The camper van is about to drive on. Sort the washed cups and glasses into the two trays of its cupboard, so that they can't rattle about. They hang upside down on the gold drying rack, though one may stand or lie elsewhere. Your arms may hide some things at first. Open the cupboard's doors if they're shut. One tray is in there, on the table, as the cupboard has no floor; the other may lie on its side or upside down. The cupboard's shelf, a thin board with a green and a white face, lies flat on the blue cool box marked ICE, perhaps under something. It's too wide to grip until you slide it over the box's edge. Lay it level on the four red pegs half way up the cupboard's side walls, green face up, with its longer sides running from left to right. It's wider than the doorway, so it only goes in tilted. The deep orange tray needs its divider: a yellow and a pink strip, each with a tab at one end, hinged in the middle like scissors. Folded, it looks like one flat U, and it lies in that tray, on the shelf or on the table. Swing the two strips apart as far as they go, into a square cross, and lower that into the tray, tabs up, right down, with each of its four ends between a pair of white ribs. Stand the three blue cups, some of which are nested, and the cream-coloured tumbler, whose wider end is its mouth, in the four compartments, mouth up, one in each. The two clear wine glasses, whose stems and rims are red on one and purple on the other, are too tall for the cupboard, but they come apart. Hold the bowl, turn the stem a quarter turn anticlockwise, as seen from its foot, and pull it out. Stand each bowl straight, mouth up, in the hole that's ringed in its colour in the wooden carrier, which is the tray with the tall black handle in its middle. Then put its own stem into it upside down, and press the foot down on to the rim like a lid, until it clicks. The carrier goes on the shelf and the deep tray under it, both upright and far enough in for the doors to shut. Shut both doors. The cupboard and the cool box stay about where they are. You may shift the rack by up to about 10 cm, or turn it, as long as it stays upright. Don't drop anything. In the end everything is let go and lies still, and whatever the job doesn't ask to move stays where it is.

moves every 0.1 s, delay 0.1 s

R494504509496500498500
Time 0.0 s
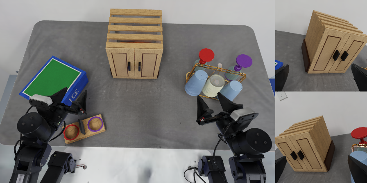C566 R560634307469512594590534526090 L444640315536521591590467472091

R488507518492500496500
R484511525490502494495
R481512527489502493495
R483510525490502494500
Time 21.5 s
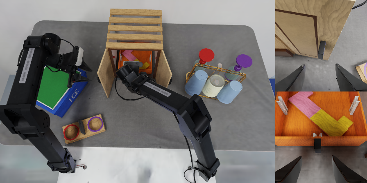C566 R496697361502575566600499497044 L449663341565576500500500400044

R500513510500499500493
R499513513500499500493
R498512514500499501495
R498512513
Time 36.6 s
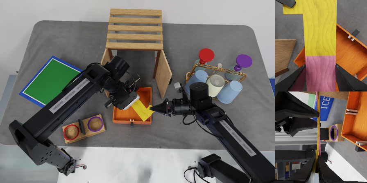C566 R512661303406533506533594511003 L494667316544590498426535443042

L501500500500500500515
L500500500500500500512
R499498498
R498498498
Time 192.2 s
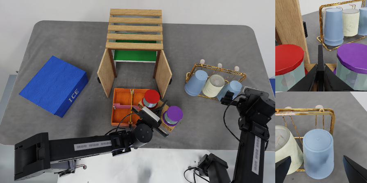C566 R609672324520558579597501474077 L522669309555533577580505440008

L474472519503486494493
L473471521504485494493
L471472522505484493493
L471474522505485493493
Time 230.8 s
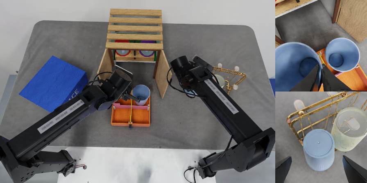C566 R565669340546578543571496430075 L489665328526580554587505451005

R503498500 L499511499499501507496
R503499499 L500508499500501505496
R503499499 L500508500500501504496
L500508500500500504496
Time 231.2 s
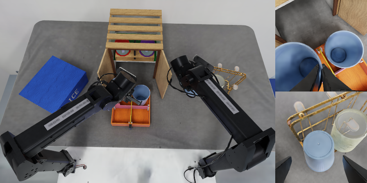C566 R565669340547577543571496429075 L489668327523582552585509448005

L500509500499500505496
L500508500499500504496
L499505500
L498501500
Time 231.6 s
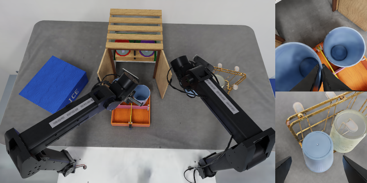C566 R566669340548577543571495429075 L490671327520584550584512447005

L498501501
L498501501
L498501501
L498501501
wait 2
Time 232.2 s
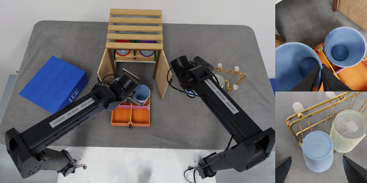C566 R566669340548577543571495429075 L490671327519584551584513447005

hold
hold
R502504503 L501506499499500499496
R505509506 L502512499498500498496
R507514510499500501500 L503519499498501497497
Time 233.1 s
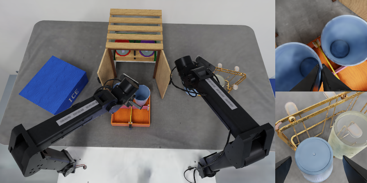C566 R571675343549577541570494429075 L490682326519585548584511447005

R502511508 L503511502
R500507505 L502507502
R498504504 L502505502
R497502503499499502460 L501502501
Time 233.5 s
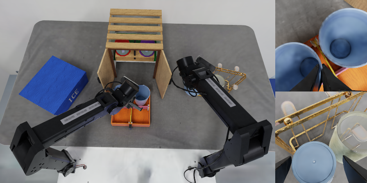C566 R572678345549577541570494429075 L490686327520585549584511447005

R498502502499499502460
R498502501499499501474
R498502501499499501475
R498502500500499501475
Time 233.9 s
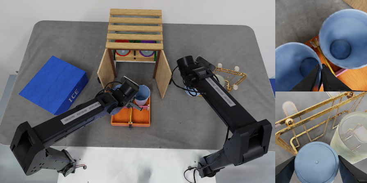C566 R572678346548577541570494429061 L490686327520585549584511447005

R498502500500499501475
R498502500 L500501500500500499514
R499501500 L500501500500500499512
L500501500500500500507
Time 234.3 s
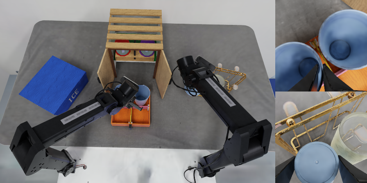C566 R572678346548577542571494429061 L490687327521585549584509447015

R499501499 L501498501
R499501499 L501498501
hold
R499494500 L499491496
R499488500 L497484492
R501475499 L492472487501501498500
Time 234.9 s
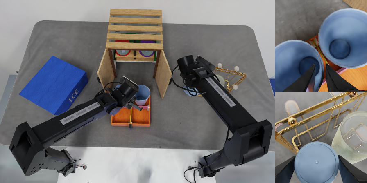C566 R571677346546579541571495430061 L490684326522585549584509447015

R503465499 L488464486501501496500
R503455498 L484455486502501493500
R504448497 L481451487503501490500
R504450495501502500490 L480448486504502488500
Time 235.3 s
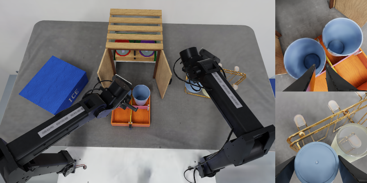C566 R571662346545579542572497431061 L484667321530580552585503447015

R503455493501502502490 L481447485505503487500
R502468493501501505490 L486454484505502489500
R501477493501502507490 L491462484504502492500
R500481494502502508490 L493467484504501493500
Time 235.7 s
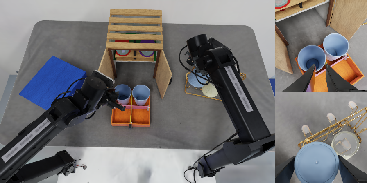C566 R570650344539581543572501431061 L479650317541571557584494446015

R501486496503502505490 L495478489502501495500
R501488496503502507490 L499477488503501495506
R499486495504502509490 L501473484503500494506
R498483494505502511490 L500465481505500492500
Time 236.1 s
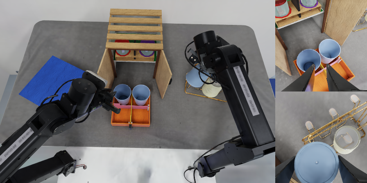C566 R568645342528585544571512431061 L478638311549564559582490444020

R500487496504502507490 L498477488503499495500
R500487497503502508490 L501479489503499496500
R498485496503502510490 L505474486504499494500
R496482494504503512490 L507466483506499492500
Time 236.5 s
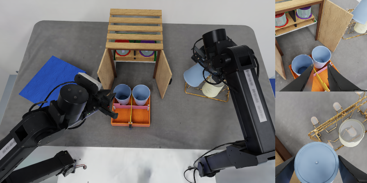C566 R566642341518587546569522431061 L479629307553558562581486443020

R499487496504502507490 L503479489504498495500
R496484494504502510490 L505479490505499493500
R492478492504502516490 L510473486507501489500
R487472489505502520490 L511471488510502483505
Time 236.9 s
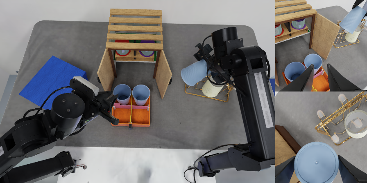C566 R564637338505588548564534431061 L483620302558549565579483442020

R484471488504502520490 L509478492512502481505
R480473487503501520490 L507490496512504481500
R478474486502501520490 L505495498512505481500
R474477486501500520490 L504498498512506481500
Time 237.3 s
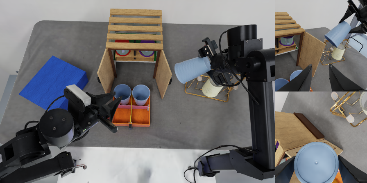C566 R555626333478583551550555433061 L486615299570523568571472436025

R471480487500499520490 L503501497513506481500
R467486488498497520490 L501503497513506482500
R465490490498496520490 L500502496512505482500
R464494492497494519490 L499500496510504485500
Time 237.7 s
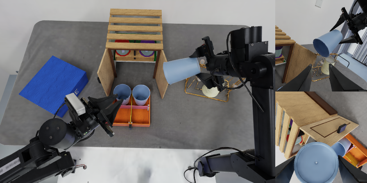C566 R544622329458577548538563432061 L486619298576500565561466428025

R464496494496493518490 L499499496509504487500
R463498495495492517490 L499498497506503492500
R463499495494491516490 L499496497503502496500
R462498494494490515490 L499497498
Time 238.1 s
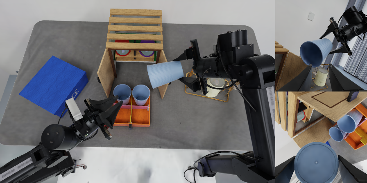C566 R528623325434567533530564430061 L486619298577484561553465423025

R465499495495490514490
R476497497497493510490
R481496499498495508490
R482497498498495507490
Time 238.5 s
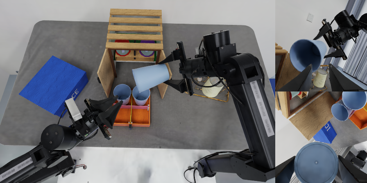C566 R518623323423560521529563428061 L486619298578484561553465423025

R482498498498495506490
R486497499499496505490
R490497500500498504490
R492497500500499503490
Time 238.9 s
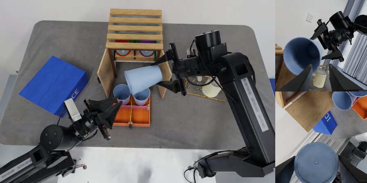C566 R511624322417554513529562427061 L486619297578483561553465423025

R492497500500499503490
R492497500500498503490
R492497501500498503490
R492497500500498503490
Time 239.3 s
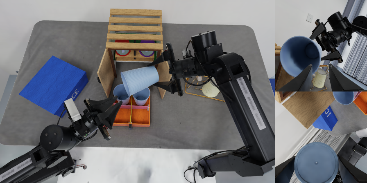C566 R509624321415552509529561426061 L486619297578483561553465423025

R494497500501499503490
R497497501
R499496502
R499495501
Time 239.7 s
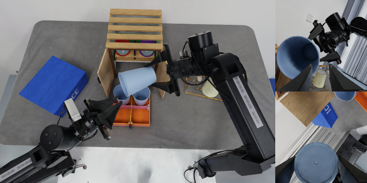C566 R507625321414550507529561426061 L486619297578483561553465423025

R500495501
R500495501
R500497501
R500498501
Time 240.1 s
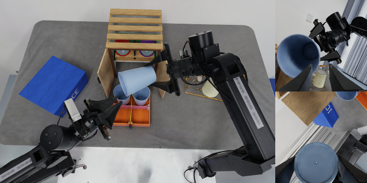C566 R507624321414550508529562427061 L486619297578483561553465423025

hold
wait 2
L504498503
L508498507
L512495511
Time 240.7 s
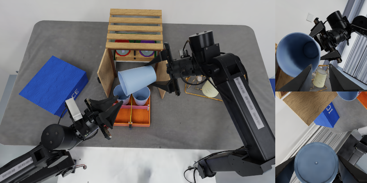C566 R507624321414550509528562427061 L487620299578484561553465423025

L514493513
L515492513
L514493511500499499500
L511492509
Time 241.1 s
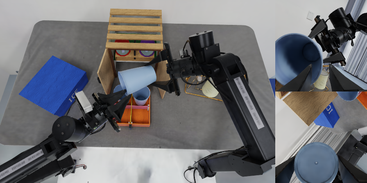C566 R507624321414550509528562427061 L493619303578485561554465423025

L508493507
L504495504500500499475
L501496502500500499475
L500497501500499499489
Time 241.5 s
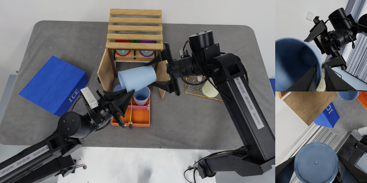C566 R507623321414550509528562427061 L496618305578485561554466423006

L500497500
L500497500
L501497500
L501497500
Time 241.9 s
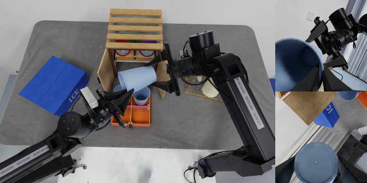C566 R507624321414550509528562427061 L496618305578486561554466423005

L500497500
L499497499
L499497499
R499500500500499500515 L500498500
R499499500500499500515 L500498500
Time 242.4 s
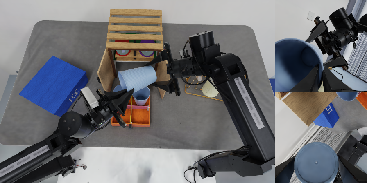C566 R507623321414550509528562427063 L496618305577485562554465424004

R500500500500500500512
R501502499 L500503501
R501502499 L500503501
L500503501
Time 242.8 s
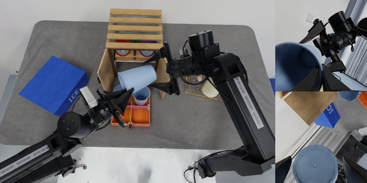C566 R507623322414550509528563428075 L496617305577484561553463424004

L500503500
R508497499 L497502499
R515493499 L495501498
R521495501502500498500 L493501497
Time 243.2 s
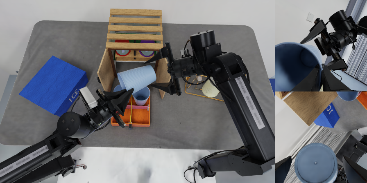C566 R510622322414550510528562427075 L495617305577484562554464424004

R524500502504499496500 L493501497
R527512508507500492500 L496502498
R528519511510500489500 L499502499
R527526515512500486500 L500503499
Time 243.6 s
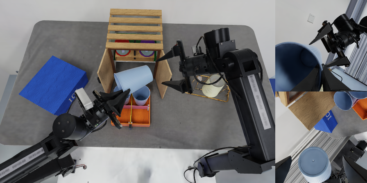C566 R520624324418556514532565431075 L493617304577484562554464424004

R526528517513500485500
R519522513510500488500
R520520513510500488500 L503505500499501503498
R524522515512499486500 L506509501497501506498
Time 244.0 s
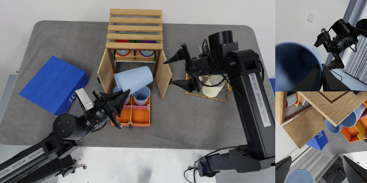C566 R528633328428566521543567439075 L493618304577486562554465424004

R522519513510499487500 L506508501497501506498
R523518512510499487506 L507511500496501509498
R527521513510499485506 L510515500495501512498
R524518511509499487500 L509515501495501510498
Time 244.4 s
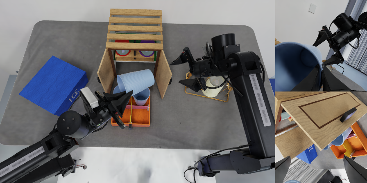C566 R537641332440575528554564446080 L496622304579498561557467425004

R525517510509498487500 L508517501494500512498
R529518510509497485500 L510518501494500514498
R525515510507498486500 L508515501495500511498
R526516508507497485500 L507518501494500512498
